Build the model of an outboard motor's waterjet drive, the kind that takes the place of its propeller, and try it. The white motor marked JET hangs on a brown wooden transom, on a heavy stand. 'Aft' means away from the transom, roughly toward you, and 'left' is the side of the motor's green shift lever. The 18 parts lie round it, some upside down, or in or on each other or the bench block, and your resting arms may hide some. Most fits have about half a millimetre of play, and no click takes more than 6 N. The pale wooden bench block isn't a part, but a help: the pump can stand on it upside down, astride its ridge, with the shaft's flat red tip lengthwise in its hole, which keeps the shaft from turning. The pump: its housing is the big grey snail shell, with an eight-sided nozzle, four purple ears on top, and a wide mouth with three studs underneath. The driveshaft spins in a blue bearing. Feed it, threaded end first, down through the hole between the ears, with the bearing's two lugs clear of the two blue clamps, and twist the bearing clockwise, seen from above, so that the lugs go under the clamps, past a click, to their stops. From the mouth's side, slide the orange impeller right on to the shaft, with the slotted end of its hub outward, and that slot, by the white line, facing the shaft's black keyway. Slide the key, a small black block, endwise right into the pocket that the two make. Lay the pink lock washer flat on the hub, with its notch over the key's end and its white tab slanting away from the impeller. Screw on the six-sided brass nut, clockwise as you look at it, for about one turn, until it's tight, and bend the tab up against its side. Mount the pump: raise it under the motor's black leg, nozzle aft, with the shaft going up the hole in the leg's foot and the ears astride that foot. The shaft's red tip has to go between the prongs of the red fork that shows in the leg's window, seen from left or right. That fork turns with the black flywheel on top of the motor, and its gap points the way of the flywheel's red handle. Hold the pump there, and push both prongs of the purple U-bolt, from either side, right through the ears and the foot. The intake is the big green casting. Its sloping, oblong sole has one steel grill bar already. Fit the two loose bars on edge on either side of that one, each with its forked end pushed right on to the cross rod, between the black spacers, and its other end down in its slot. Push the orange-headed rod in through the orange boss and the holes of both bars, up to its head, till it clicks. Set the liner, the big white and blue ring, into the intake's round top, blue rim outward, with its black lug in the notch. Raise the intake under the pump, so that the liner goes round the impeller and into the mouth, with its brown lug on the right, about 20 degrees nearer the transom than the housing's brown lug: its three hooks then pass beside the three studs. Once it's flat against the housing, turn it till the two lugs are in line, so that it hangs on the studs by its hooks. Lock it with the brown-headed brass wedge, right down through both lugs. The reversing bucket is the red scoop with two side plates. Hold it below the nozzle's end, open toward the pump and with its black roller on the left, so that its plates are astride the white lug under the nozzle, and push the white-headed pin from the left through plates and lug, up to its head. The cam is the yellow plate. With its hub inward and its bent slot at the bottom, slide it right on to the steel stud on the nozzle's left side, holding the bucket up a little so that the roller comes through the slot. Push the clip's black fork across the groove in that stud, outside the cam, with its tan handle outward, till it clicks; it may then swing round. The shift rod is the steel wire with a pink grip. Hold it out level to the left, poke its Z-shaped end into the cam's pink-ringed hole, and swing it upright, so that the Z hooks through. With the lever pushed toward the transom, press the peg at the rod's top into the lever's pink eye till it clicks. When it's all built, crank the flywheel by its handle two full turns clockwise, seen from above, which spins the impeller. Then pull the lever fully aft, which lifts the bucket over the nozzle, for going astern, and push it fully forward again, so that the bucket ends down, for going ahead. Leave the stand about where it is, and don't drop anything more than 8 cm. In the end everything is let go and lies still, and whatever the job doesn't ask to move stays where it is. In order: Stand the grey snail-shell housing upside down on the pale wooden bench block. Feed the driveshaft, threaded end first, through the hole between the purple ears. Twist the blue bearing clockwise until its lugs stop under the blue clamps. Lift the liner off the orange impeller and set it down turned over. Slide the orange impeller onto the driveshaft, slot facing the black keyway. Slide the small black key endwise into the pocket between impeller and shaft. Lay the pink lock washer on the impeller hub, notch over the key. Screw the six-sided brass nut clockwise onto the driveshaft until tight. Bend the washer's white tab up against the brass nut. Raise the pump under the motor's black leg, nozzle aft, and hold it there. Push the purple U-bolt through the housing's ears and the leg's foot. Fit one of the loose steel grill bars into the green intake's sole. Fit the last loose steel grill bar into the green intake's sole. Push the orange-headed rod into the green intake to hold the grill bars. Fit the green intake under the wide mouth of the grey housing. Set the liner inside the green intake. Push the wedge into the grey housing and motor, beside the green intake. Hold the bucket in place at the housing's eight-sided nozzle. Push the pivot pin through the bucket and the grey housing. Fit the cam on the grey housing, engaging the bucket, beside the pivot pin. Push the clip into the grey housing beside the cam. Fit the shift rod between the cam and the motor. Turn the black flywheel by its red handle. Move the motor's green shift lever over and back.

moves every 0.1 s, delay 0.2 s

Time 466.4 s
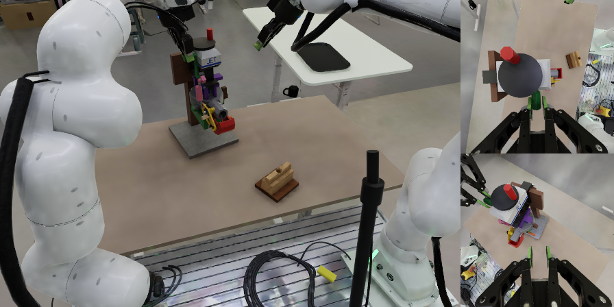C542 R519615505451584524554507584034e630577400 L465619491523596513549500413026e431582366

L505504489
L504504491
L504504492
L505505491
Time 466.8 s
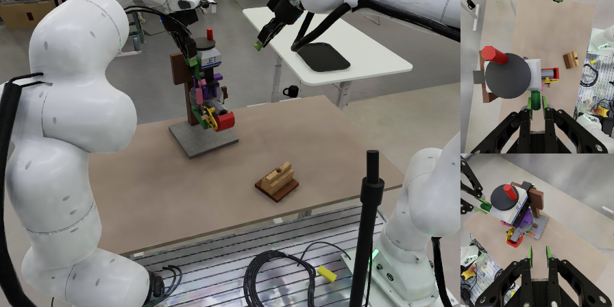C542 R519615505451584524554507584034e630577400 L467620486523596513549500413026e431581361

L504505491
L504505492
L503504493
L503503494
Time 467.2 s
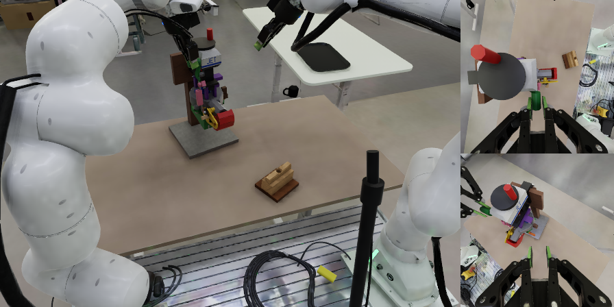C542 R519615505451584524554507584034e630577400 L469621484523596513549500413026e430580359

L502502496
L501501497
L501501497
L501501497
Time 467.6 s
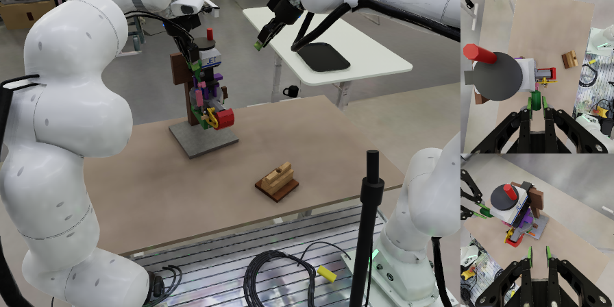C542 R519615505451584524554507584034e630577400 L469622483523596513549500413026e430579358

L501501497
L501501497
L501501497
L501501498
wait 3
L499500501
L498499503
L496497508
L494496512
L492495515
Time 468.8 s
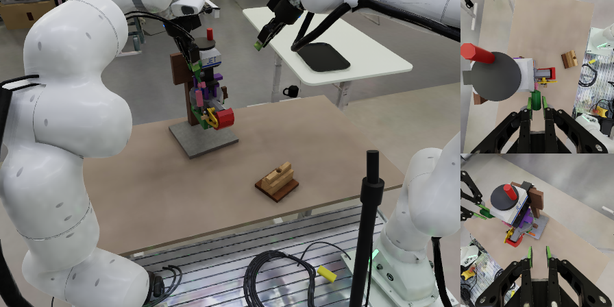C542 R519615505451584524554507584034e630577400 L469622483523597512549500413026e430580358

L491495517
L490496519
L490498518
L491499518
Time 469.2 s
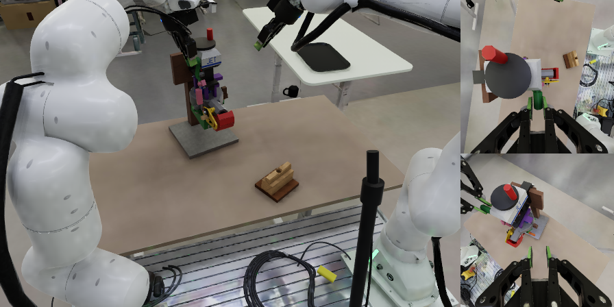C542 R519615505451584524554507584034e630577400 L467620487523597512549499413026e431581363

L491501517
L491502516
L492503515
L494501511
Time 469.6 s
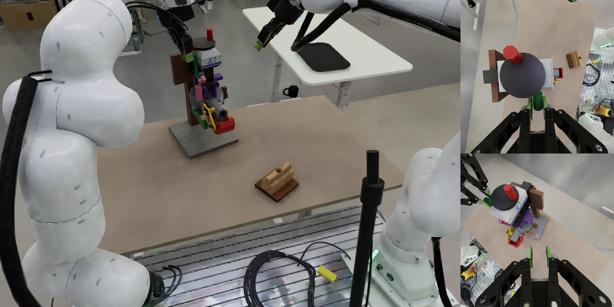C542 R519615505451584524554507584034e630577400 L464620493523597512549499413026e432583369

L495502509
L495502509
L494503510
L495503510
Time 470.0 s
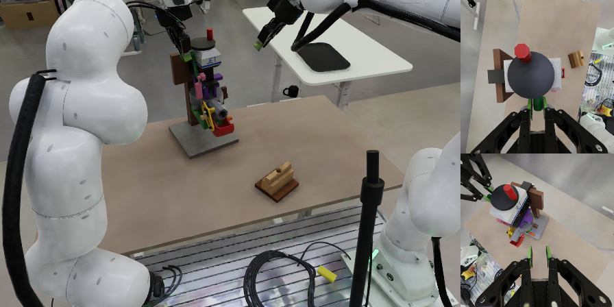C542 R519615505451584524554507584034e630577400 L462621496523597512549499413026e432585372

L496502508
L496501507
L496501506
L497501505
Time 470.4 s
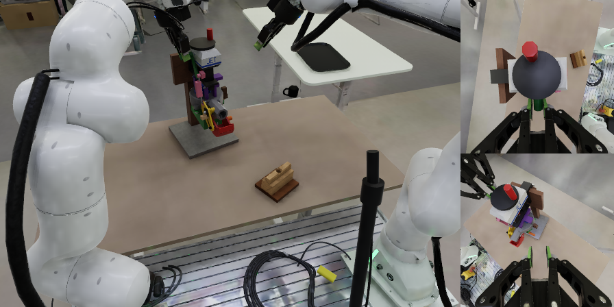C542 R519615505451584524554507584034e630577400 L461622498523597512549499413026e432586374

L498500504
L498500504
L498500504
L498500504
L498500504
L498500503
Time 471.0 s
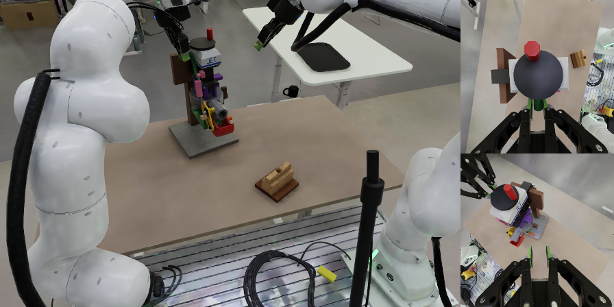C542 R519615505451584524554507584034e630577400 L461622499523597512549499413026e432586374

hold
hold
hold
hold
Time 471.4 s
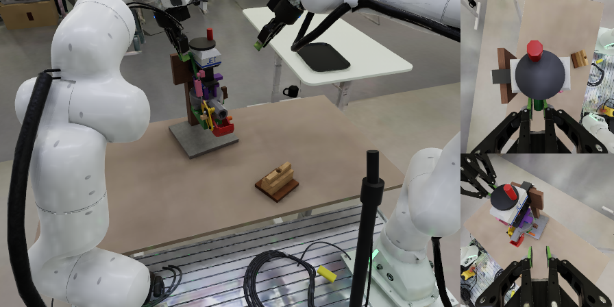C542 R519615505451584524554507584034e630577400 L460622499523597512549499413026e432587375

hold
L499499501
L498499501
L499499501
L498499501
L499499501
L499499501
L499499501
L499499501
L499499501
L499499501
L499500501
L499500501
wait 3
L499499500
L499498499
L499494498501500501506
L498489496501500501506
L498484494
L499483492
L498483493
L498484494
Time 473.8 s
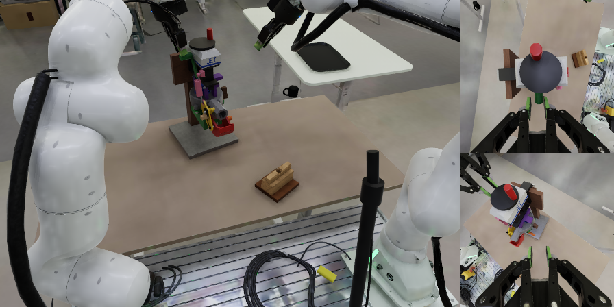C542 R519615505451584524554507584034e630577400 L458617499522596514549502413032e432587375

L500489495
L502492495
L503498496
L503501496
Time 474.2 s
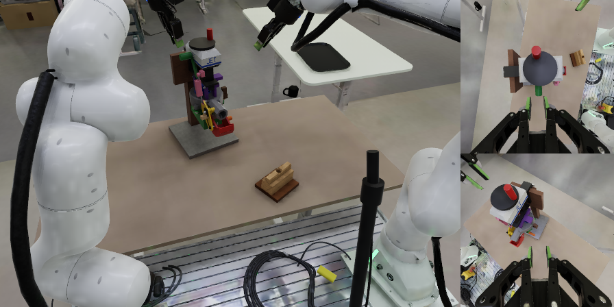C542 R519615505451584524554507584034e630577400 L457610498522596514549502413032e432588376

L503502496
L504502496
L504502496
L504502496
L504502496
L502501497
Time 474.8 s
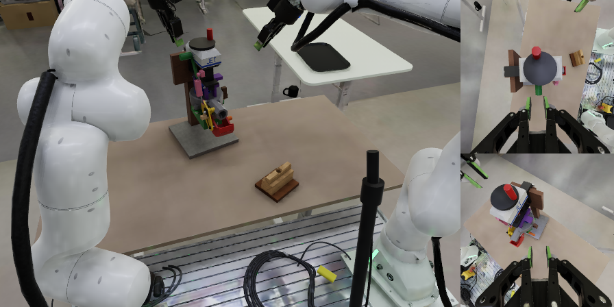C542 R519615505451584524554507584034e630577400 L457610498522597514549501413032e432588377

L501501498
hold
hold
hold
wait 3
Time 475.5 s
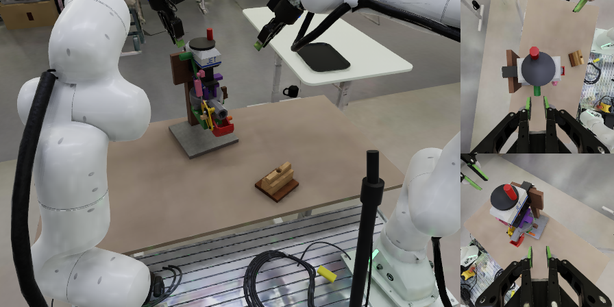C542 R519615505451584524554507584034e630577400 L457610497522597513549501413032e432588377

hold
hold
hold
hold
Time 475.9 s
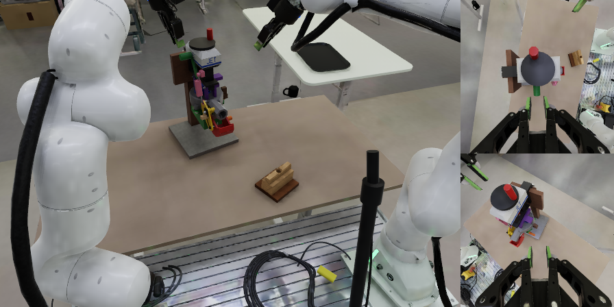C542 R519615505451584524554507584034e630577400 L457610497522597513549500413032e432588377

hold
hold
hold
hold
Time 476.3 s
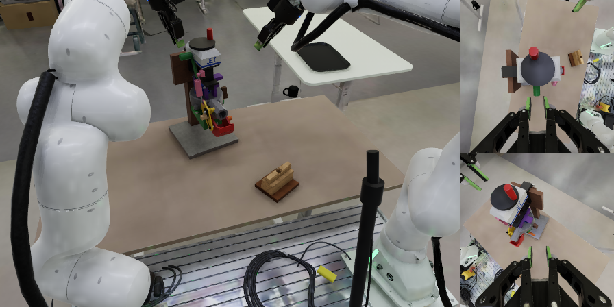C542 R519615505451584524554507584034e630577400 L457610497522597513549500413032e432588377

done
